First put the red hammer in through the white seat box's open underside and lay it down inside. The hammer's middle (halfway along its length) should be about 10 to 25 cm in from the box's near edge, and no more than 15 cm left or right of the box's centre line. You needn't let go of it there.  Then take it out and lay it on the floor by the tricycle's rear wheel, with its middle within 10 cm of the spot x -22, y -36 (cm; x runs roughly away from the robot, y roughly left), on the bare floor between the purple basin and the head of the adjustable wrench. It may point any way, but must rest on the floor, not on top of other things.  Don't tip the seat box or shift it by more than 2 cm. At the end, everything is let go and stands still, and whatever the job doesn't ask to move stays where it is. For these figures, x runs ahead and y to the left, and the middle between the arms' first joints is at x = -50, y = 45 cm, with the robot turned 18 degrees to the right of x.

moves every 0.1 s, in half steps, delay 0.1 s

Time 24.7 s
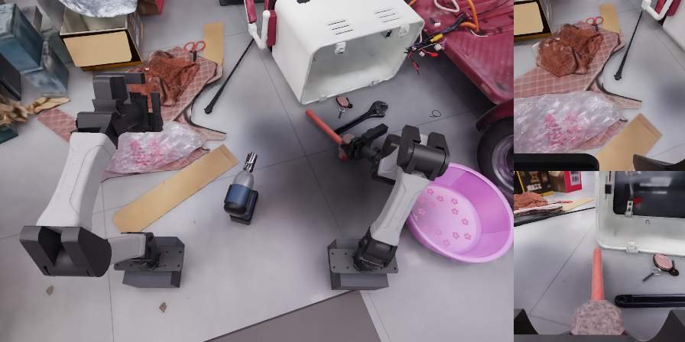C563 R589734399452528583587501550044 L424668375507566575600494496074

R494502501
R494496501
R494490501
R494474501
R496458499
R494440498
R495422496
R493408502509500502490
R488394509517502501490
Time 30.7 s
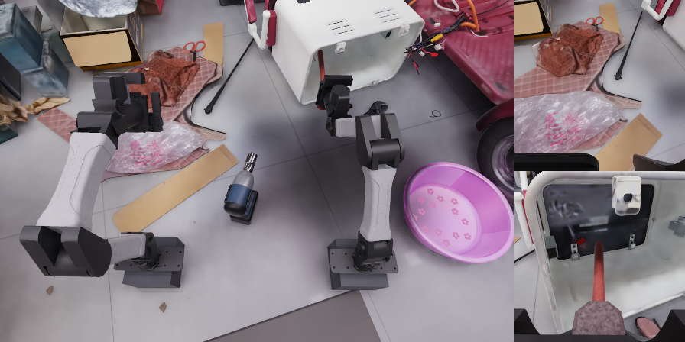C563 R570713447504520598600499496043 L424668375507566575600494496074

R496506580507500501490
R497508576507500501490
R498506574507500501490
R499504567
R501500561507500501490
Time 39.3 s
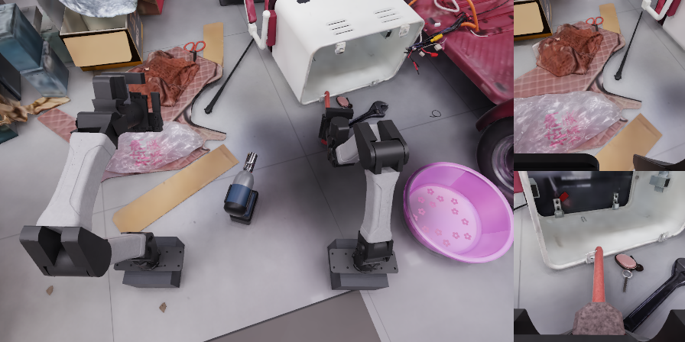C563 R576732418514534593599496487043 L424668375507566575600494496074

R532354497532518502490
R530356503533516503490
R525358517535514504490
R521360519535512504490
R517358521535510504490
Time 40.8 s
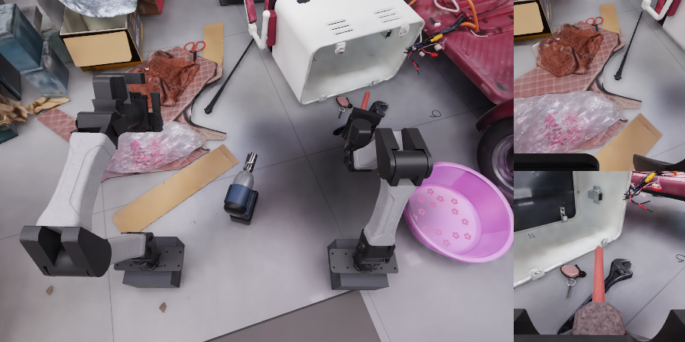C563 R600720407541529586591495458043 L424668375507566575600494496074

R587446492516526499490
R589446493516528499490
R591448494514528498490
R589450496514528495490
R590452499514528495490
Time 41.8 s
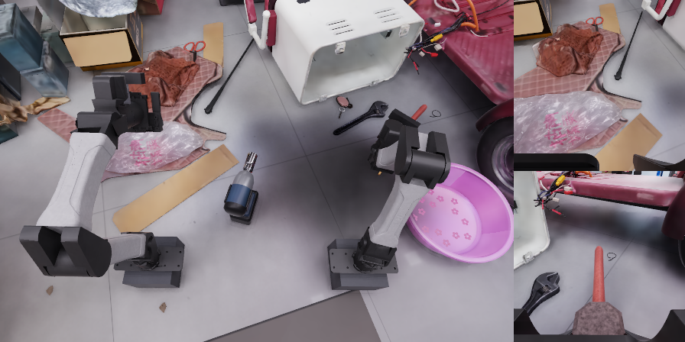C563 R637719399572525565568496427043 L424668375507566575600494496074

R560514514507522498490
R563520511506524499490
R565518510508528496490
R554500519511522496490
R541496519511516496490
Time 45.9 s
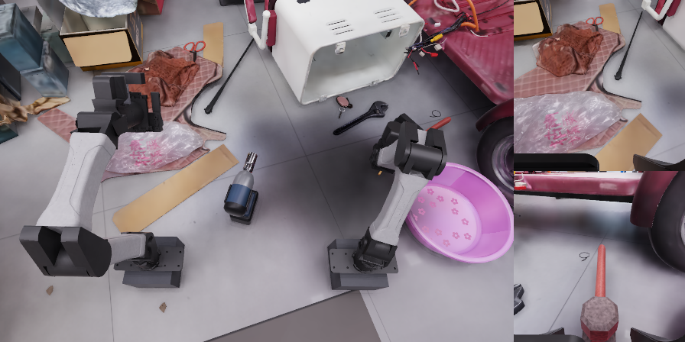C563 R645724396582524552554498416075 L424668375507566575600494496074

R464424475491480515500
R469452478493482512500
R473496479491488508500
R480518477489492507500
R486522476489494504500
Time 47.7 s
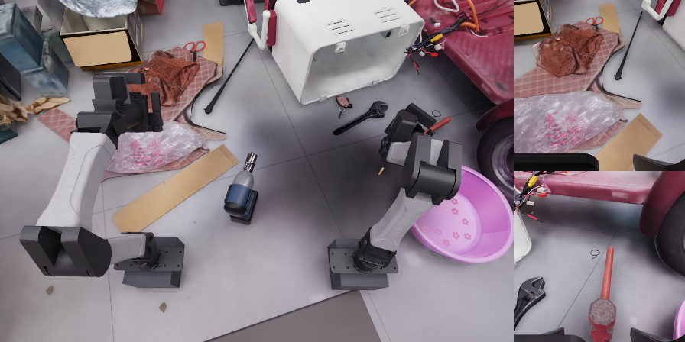C563 R639711393574534558562499422075 L424668375507566575600494496074

hold
hold
hold
hold
hold
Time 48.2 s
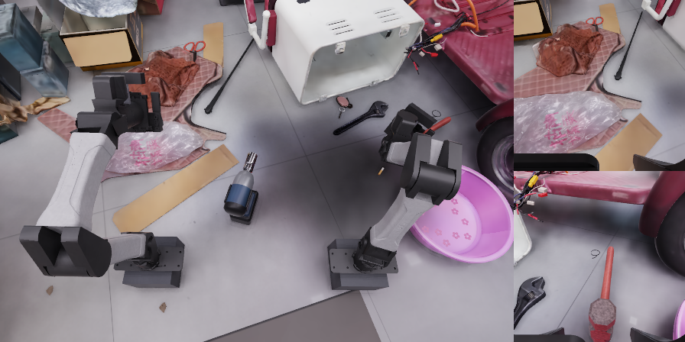C563 R639711393574534558562499422075 L424668375507566575600494496074

hold
hold
hold
hold
hold
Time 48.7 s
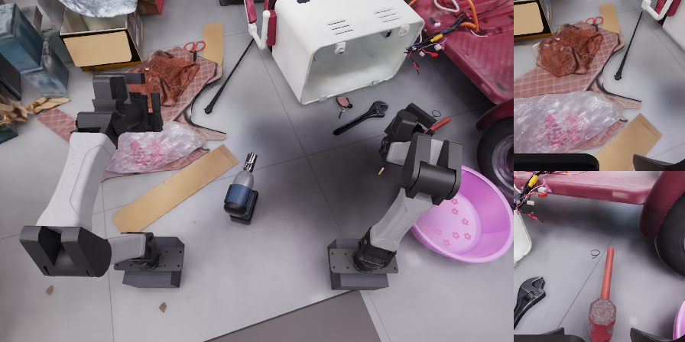C563 R639711393574534558562499422075 L424668375507566575600494496074

done
